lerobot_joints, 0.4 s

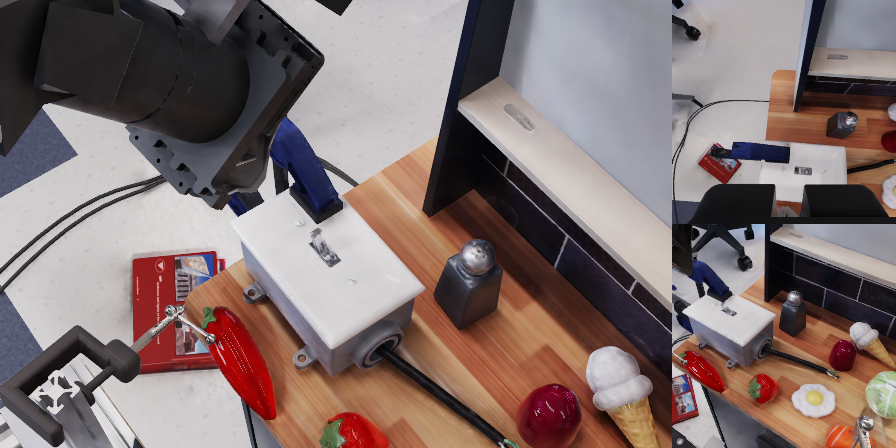R joints 28 74 59 -40 13 17, 282 121 155, 60 7 -80, 11 -99 0, 0. Camera 139 -183 625, 30 44 -84, 83 -56 0
{"j1.pos": 28.0, "j2.pos": 74.1, "j3.pos": 59.3, "j4.pos": -39.8, "j5.pos": 13.0, "j6.pos": 17.2, "grip.pos": 0}

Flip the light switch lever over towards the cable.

{"j1.pos": 27.3, "j2.pos": 76.0, "j3.pos": 56.6, "j4.pos": -35.1, "j5.pos": 12.7, "j6.pos": 16.7, "grip.pos": 0}
